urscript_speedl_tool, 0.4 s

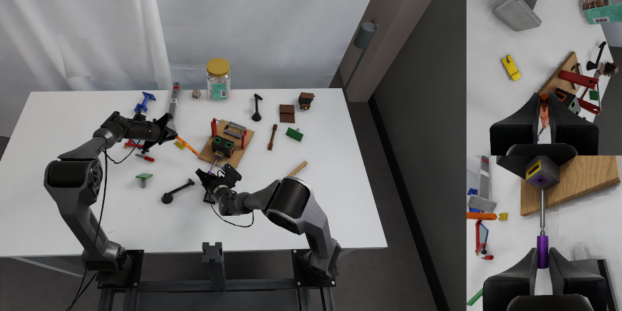R -80 915 436, -37 62 69, 62 72 -30, 13. L -209 840 570, 57 72 39, 60 -69 40, 9. Camera 951, 1 87 50, 100 -1 0

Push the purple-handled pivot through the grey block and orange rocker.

speedl(in_tool([-0.002, 0.002, 0.000, -0.01, -0.01, 0.01]), a=5) # right
rq_move(255) # right
speedl(in_tool([0.059, -0.028, 0.106, -0.12, -0.15, -0.44]), a=5) # left
rq_move(255) # left
